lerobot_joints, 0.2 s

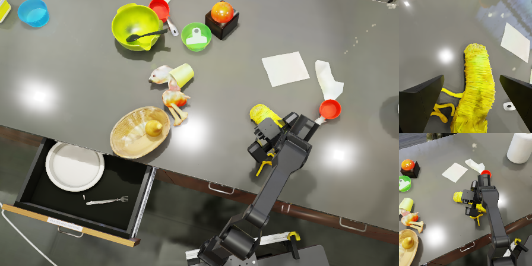R joints -47 105 94 -52 -23 -71, 350 -274 112, 57 -3 -82, 40 -86 31, 86. Camera 144 11 1011, 27 -6 -96, -22 -98 0
{"j1.pos": -46.8, "j2.pos": 104.6, "j3.pos": 93.5, "j4.pos": -52.3, "j5.pos": -23.2, "j6.pos": -71.0, "grip.pos": 100}

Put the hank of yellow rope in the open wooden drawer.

{"j1.pos": -49.1, "j2.pos": 109.1, "j3.pos": 98.9, "j4.pos": -53.1, "j5.pos": -23.1, "j6.pos": -72.8, "grip.pos": 100}
